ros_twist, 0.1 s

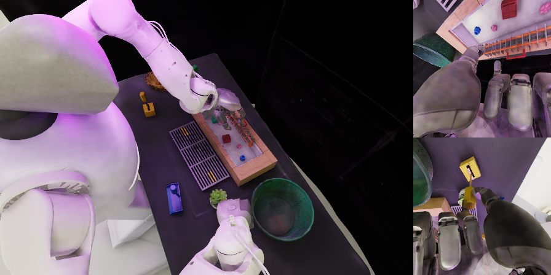R 337 -318 156, 9 -7 -99, -68 -73 -2, 19, tips -46 -82 197, -43 -108 196, -26 -77 97, -6 -79 92, 12 -86 83. L 538 -11 142, 10 -24 -96, 98 21 5, 34, tips -48 75 195, -46 121 196, -27 81 94, -5 83 90, 13 89 80. Camera 208 -429 891, 24 47 -85, 89 -46 0

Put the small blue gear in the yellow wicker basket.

right_twist: {linear: {x: 0.000, y: 0.000, z: 0.000}, angular: {x: 0.00, y: 0.00, z: 0.00}}
right_gripper: {position: 0.000}
right_thumb: {thumb_x: 0.000, thumb_y: 0.000, thumb_z: 0.000}
right_index: {index_x: 0.000, index_y: 0.000, index_z: 0.000}
right_middle: {middle_x: 0.000, middle_y: 0.000, middle_z: 0.000}
right_ring: {ring_x: 0.000, ring_y: 0.000, ring_z: 0.000}
right_little: {little_x: 0.000, little_y: 0.000, little_z: 0.000}
left_twist: {linear: {x: 0.012, y: -0.228, z: -0.152}, angular: {x: 0.27, y: -0.06, z: -0.57}}
left_gripper: {position: 0.033}
left_thumb: {thumb_x: 0.000, thumb_y: 0.000, thumb_z: 0.000}
left_index: {index_x: 0.000, index_y: 0.000, index_z: 0.000}
left_middle: {middle_x: 0.000, middle_y: 0.000, middle_z: 0.000}
left_ring: {ring_x: 0.000, ring_y: 0.000, ring_z: 0.000}
left_little: {little_x: 0.000, little_y: 0.000, little_z: 0.000}
